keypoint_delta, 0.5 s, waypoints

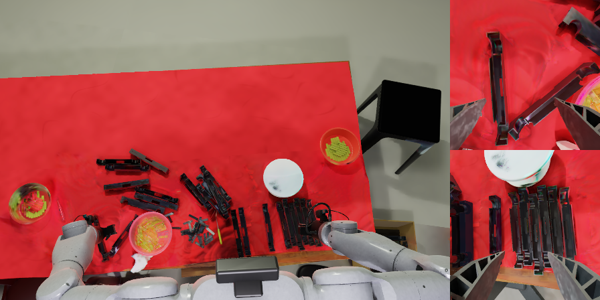R 282 1367 184, -25 94 25, 97 24 7, 50. L -494 1439 163, -2 99 14, 95 -3 31, 83. Camera 1524, -1 94 34, 100 1 0

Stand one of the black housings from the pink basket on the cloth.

R500500500496499500504501500 L470502482492505499499499480
